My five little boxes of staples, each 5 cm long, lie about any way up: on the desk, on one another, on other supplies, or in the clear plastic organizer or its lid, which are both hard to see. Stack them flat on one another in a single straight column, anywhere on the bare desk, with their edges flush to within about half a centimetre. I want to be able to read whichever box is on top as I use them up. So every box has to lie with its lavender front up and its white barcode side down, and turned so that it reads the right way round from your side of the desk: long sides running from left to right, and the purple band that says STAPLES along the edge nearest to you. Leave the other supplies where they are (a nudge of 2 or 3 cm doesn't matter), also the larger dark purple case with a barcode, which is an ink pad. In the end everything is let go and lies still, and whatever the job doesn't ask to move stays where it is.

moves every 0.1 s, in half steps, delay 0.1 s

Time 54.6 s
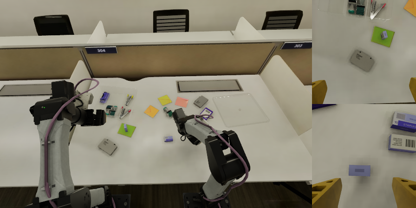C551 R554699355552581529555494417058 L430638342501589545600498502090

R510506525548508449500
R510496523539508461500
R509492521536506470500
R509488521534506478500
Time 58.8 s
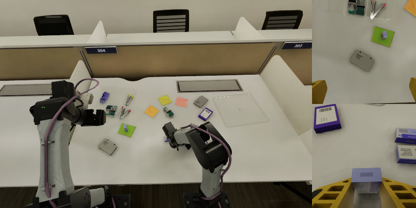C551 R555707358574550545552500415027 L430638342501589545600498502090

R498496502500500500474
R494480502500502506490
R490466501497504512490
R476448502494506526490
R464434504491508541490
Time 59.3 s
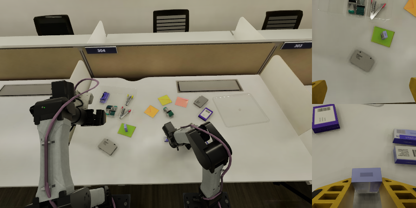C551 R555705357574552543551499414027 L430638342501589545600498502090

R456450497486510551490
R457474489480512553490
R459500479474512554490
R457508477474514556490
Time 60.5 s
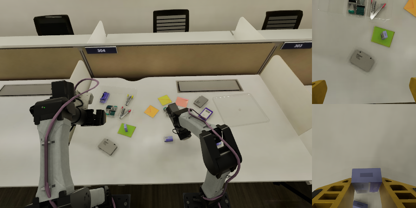C551 R538700357527595518532509406027 L430638342501589545600498502090

R438488492482512561490
R436490492482512563490
R436490492480512563490
R436490494480512563490
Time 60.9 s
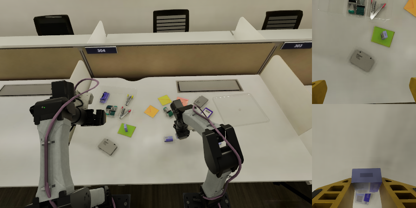C551 R532699357503599510524509403027 L430638342501589545600498502090

R434490496480512561490
R434488497482512563490
R434486497482512563490
R436484502484512563490
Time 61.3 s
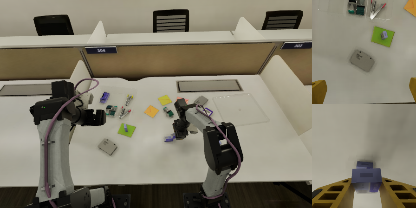C551 R525700355479598501517505402027 L430638342501589545600498502090

R446484502489510549490
R454490503491508541490
R462496501492506534490
R468504500492506530490
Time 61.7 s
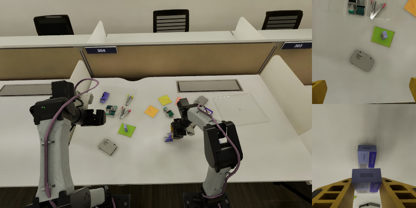C551 R520700356462592498512503401027 L430638342501589545600498502090

R474508498490504527490
R478508499492504524490
R482508501495502520490
R484506499497502516490
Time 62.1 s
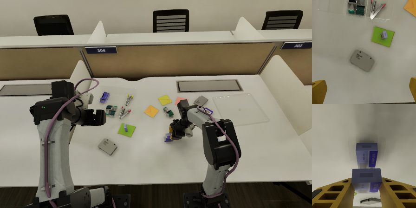C551 R518702356456590496510501401027 L430638342501589545600498502090

R486500499497502514490
R488496499497502514490
R488494501497502514490
R488494499497502514490
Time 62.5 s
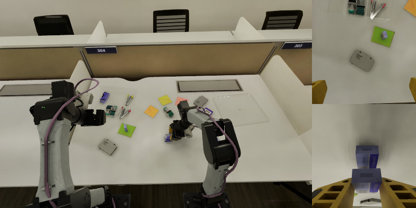C551 R518703356455589497510501400027 L430638342501589545600498502090

R488494497497502514490
R488494497495502514490
R488492497495502512490
R488492499495502512490
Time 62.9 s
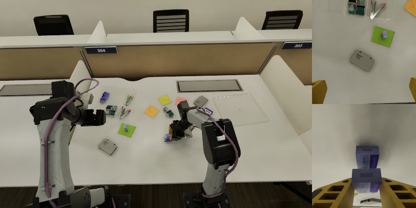C551 R518704356454589497510501400027 L430638342501589545600498502090

R488490499495502512490
R490490499495502512490
R490490499497502512490
R488490499497502512490
R488490499497502512490
R490490499497502512490
R488490499497502512490
R488490499497502512490
R490490499497502512490
R490490499497502512490
R490490497497502512490
R490490497497502512490
R490490497497502512490
R488490499497502512490
R488490499497502512490
R490490499497500512490
R492492499497500510490
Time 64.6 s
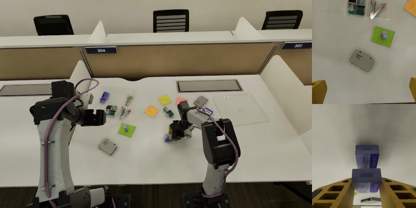C551 R517704356453588497509501400027 L430638342501589545600498502090

R492492499497500510490
R492492499497500508490
R492492499497500508490
R492498499497500508490
R494504500497500508490
R494510500497502508490
R494514498497502508490
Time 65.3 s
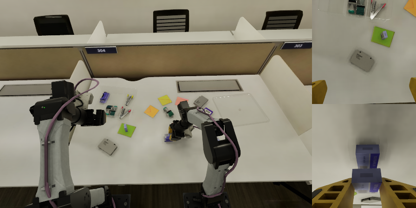C551 R517704356453588497509501400027 L430638342501589545600498502090

R494516498497502508490
R494512500497502508490
R494510502497502508490
R494510502497502508490
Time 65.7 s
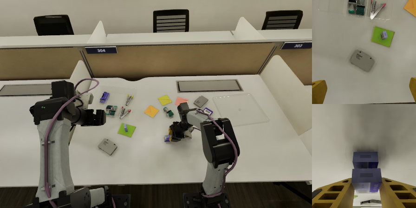C551 R517707355453588497509501400027 L430638342501589545600498502090

R494508502497500508490
R494504500497500508490
R494500500497500508490
R494496500497500508490
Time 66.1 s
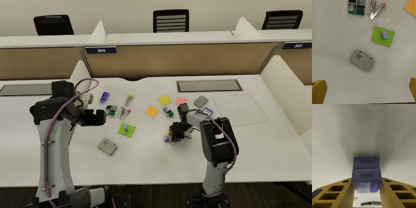C551 R517708356453588496509501400027 L430638342501589545600498502090

R494498500497502508490
R494496500497502508490
R494496500497500508490
R494498498497500508490
R494496498497500508490
R494498498497500508490
R494498498497500508490
R494498498497500508490
R494496498497500508490
R494496498497500508490
R494498498497500508490
R494498498498500506490
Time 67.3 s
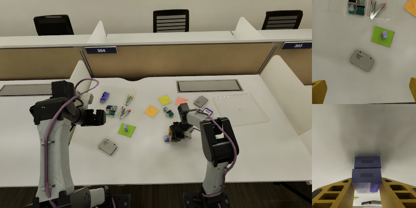C551 R517708356452588497508501400027 L430638342501589545600498502090

R494498498498500506490
R494498498498500506490
R494498498498500506490
R494498498
R494498498
R494498498
R496500498
